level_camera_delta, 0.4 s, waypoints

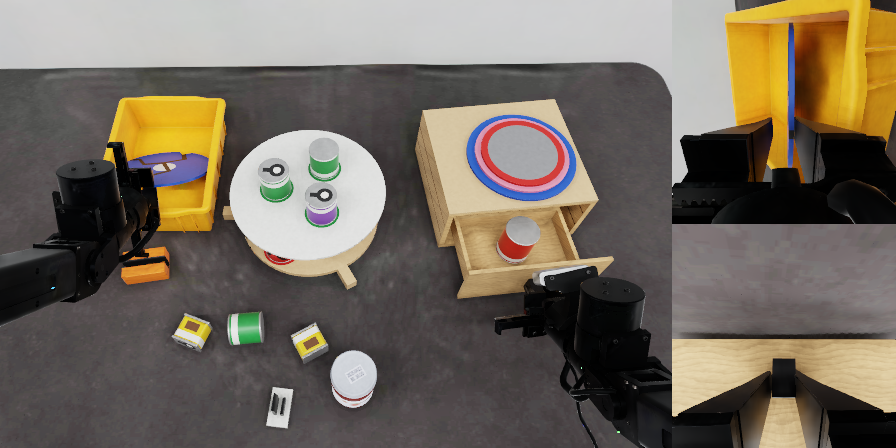R 279 690 299, -8 65 76, -99 0 -10, 16. L -285 646 463, 2 53 85, 0 85 -53, 16. Camera 734, -1 86 51, 100 1 0

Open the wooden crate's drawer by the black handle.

R502500484499499500484 L500500500
